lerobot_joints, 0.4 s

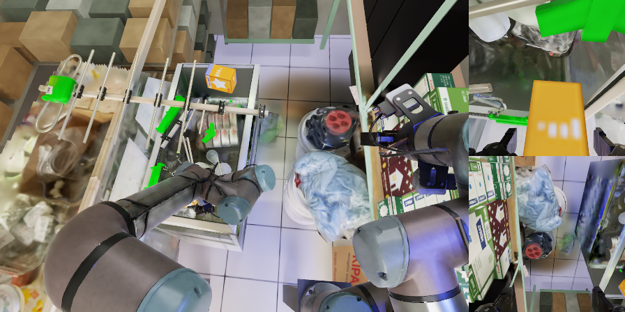R joints -72 -54 -113 -78 82 15, 373 -323 418, 46 -1 -89, -1 100 -2, 88. L joints -114 -104 -130 -68 137 -134, 319 185 66, -4 82 -57, -100 -8 -5, 87. Camera 79 -42 984, 39 8 -92, 7 -100 -6
{"right_j1.pos": -72.1, "right_j2.pos": -53.9, "right_j3.pos": -112.5, "right_j4.pos": -77.9, "right_j5.pos": 81.5, "right_j6.pos": 15.5, "right_grip.pos": 100, "left_j1.pos": -113.9, "left_j2.pos": -104.2, "left_j3.pos": -129.7, "left_j4.pos": -68.5, "left_j5.pos": 136.6, "left_j6.pos": -133.8, "left_grip.pos": 99}

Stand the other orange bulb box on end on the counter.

{"right_j1.pos": -72.1, "right_j2.pos": -53.9, "right_j3.pos": -112.5, "right_j4.pos": -77.9, "right_j5.pos": 81.5, "right_j6.pos": 15.5, "right_grip.pos": 100, "left_j1.pos": -117.1, "left_j2.pos": -98.2, "left_j3.pos": -120.3, "left_j4.pos": -85.8, "left_j5.pos": 134.4, "left_j6.pos": -136.9, "left_grip.pos": 100}
